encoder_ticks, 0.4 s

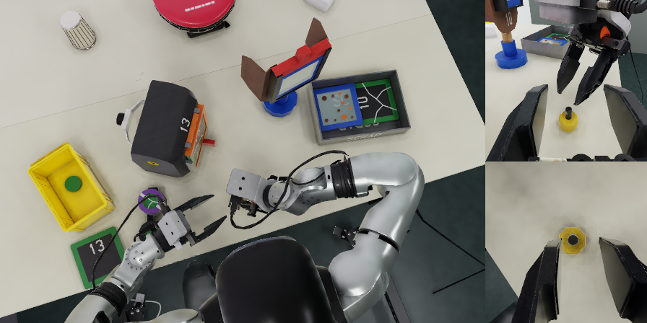R joints -74 -60 85 -33 94 35 -28, 219 -21 60, 31 50 -81, 85 -53 0, 29. L joints -20 68 -61 -11 -46 -34 -25, 200 42 111, 27 -96 -8, -96 -27 0, 46. Camera 81 20 955, 23 -7 -97, -28 -96 0
1208,1368,3013,1672,3119,2442,1729,29,1817,2826,1358,1924,1522,1658,1762,46

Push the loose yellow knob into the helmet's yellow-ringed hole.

1266,1412,2996,1700,3080,2445,1706,28,1819,2829,1357,1924,1521,1656,1761,46
